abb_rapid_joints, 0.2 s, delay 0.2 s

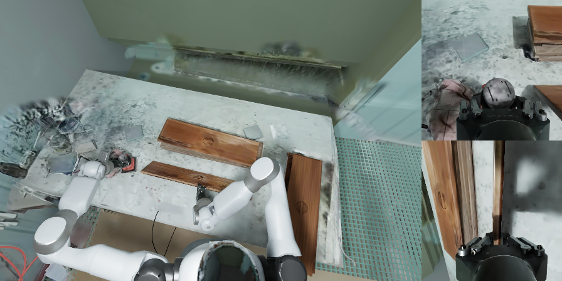R joints -154 -92 82 116 -69 33 -76, 412 84 141, 71 15 -69, -70 20 -68, 15. L joints 134 16 -66 -75 -87 26 19, 578 523 149, 55 -16 -82, -27 -96 0, 63. Camera 55 40 1355, 47 -2 -88, -3 -100 1
T_ROB_R: MoveAbsJ [-154.1,-91.8,82.3,115.5,-68.7,33.0,-75.9], vmax, fine, tool0;
T_ROB_R: g_MoveTo 14.6;
T_ROB_L: MoveAbsJ [133.8,15.5,-65.8,-74.9,-87.3,25.8,19.5], vmax, fine, tool0;
T_ROB_L: g_MoveTo 63.4;

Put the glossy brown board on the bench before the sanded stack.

T_ROB_R: MoveAbsJ [-160.8,-91.1,78.3,115.2,-78.5,28.3,-74.5], vmax, fine, tool0;
T_ROB_R: g_MoveTo 0.0;
T_ROB_L: g_MoveTo 22.0;
